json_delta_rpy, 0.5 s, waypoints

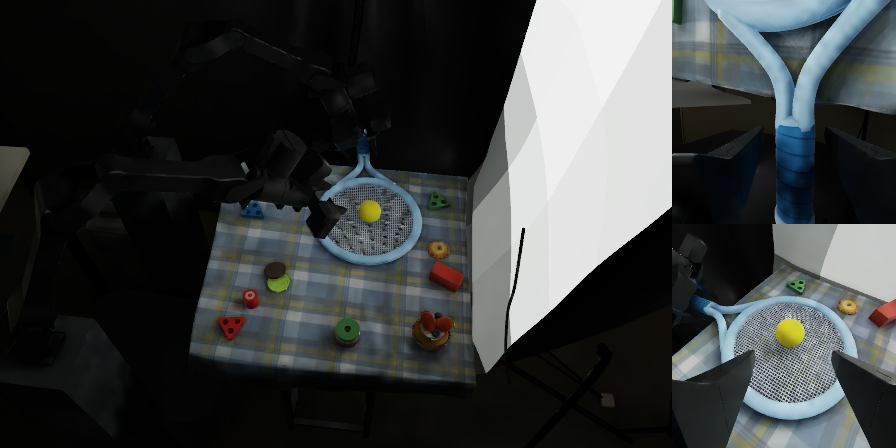R 496 74 118, 67 44 -61, 55 -83 1, 64. L 538 311 10, 45 -15 -88, -89 -12 -44, 52. Camera 586 -611 922, -8 61 -79, 99 12 0

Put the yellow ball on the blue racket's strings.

{"left": {"position": {"x": -24.1, "y": 6.2, "z": 51.1}}}
